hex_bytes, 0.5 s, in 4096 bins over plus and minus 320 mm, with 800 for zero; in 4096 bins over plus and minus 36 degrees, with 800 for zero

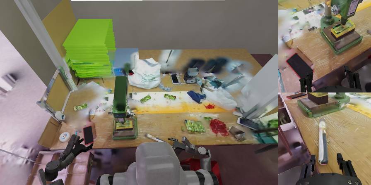R 254 1131 368, -88 28 39, 41 0 91, 48. L -349 913 296, 32 59 74, 92 -1 -39, 72. Camera 1173, 0 78 62, 100 0 0

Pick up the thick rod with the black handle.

8027DD8227FB7FE804563800800800800800800000
